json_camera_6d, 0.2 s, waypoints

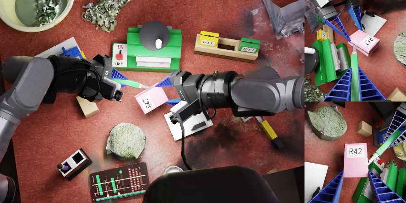R 29 -20 1051, -74 9 66, -45 -80 -40, 54. L -75 -53 1022, 72 7 69, -32 92 24, 16. Camera 1120, 0 -23 -97
{"right": {"position": [0.029, -0.020, 1.051], "rotation": [-0.490, 0.596, -0.636, -0.453, -0.798, -0.398], "gripper": 0.054}, "left": {"position": [-0.075, -0.053, 1.022], "rotation": [0.620, 0.394, -0.678, -0.318, 0.917, 0.242], "gripper": 0.016}}

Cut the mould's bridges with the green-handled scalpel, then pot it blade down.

{"right": {"position": [0.029, -0.020, 1.051], "rotation": [-0.491, 0.598, -0.634, -0.454, -0.796, -0.400], "gripper": 0.013}, "left": {"position": [-0.069, -0.050, 1.024], "rotation": [0.619, 0.393, -0.680, -0.317, 0.917, 0.241], "gripper": 0.000}}
